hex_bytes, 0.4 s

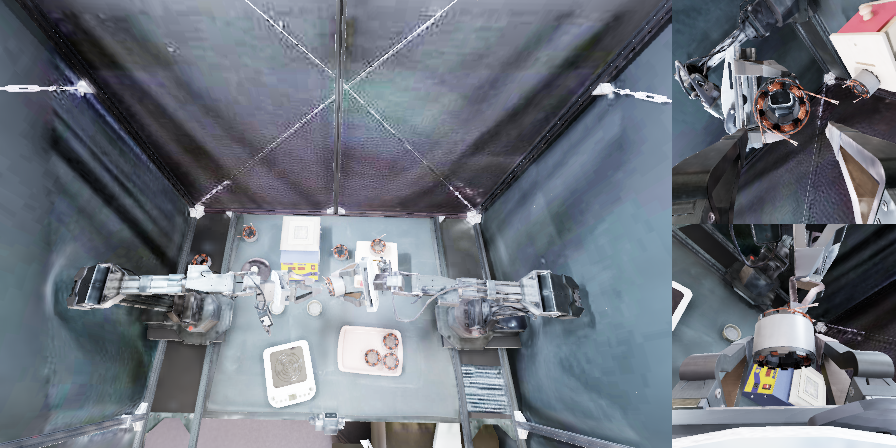R 14 839 219, -92 38 11, -18 -65 74, 57. L -49 821 213, 93 37 5, -33 75 58, 64. Camera 1151, 1 90 44, 100 -1 0

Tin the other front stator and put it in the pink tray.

7F880A80680080080053F7FF8007FF800800800000
